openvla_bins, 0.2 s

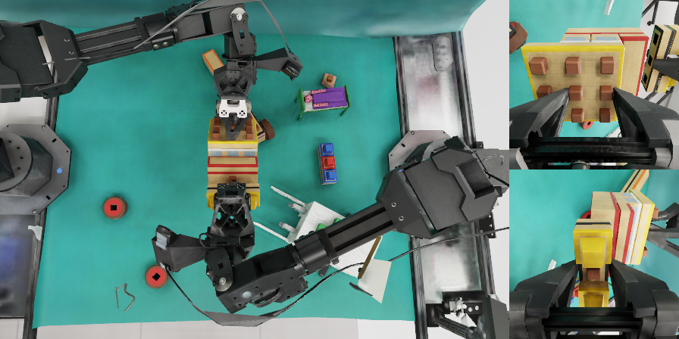R -38 48 638, -3 -57 82, 0 -82 -57, 31. L -44 -81 672, -4 82 57, 6 57 -82, 45. Camera 826, 5 -18 -98

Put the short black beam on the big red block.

127 127 128 128 127 128 0 128 128 128 128 128 128 0
